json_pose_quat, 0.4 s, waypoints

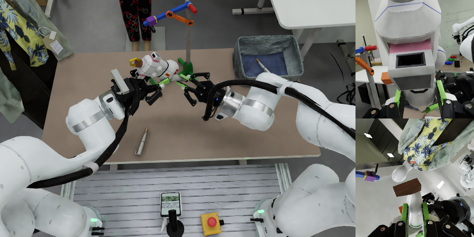R 420 -32 293, 45 88 16, -63 44 -64, 22. L 399 29 356, 43 -88 20, -89 -45 -5, 48. Camera -140 -8 1093, 45 -1 -89, -4 -100 -1
{"right": {"position": [0.420, -0.032, 0.293], "rotation": [0.747, -0.506, 0.405, 0.149], "gripper": 0.022}, "left": {"position": [0.399, 0.029, 0.356], "rotation": [0.392, 0.527, -0.347, 0.670], "gripper": 0.048}}

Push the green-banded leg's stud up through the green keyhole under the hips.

{"right": {"position": [0.424, -0.034, 0.297], "rotation": [0.653, -0.576, 0.415, 0.263], "gripper": 0.000}, "left": {"position": [0.398, 0.029, 0.355], "rotation": [0.391, 0.529, -0.346, 0.669], "gripper": 0.008}}
